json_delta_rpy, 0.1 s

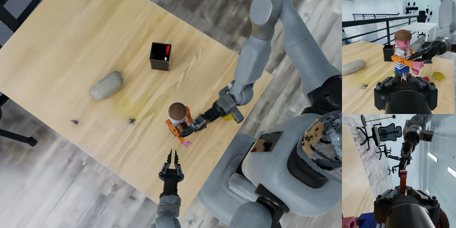R 328 94 219, 34 94 0, 15 -5 99, 15. L 321 160 218, 46 -80 -38, -87 -50 0, 13. Camera 251 250 1356, 14 -18 -97, -82 -57 -1

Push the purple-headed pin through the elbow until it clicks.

{"right": {"position": {"x": 2.5, "y": -0.9, "z": -0.4}, "grip": 0.00}, "left": {"grip": 0.12}}
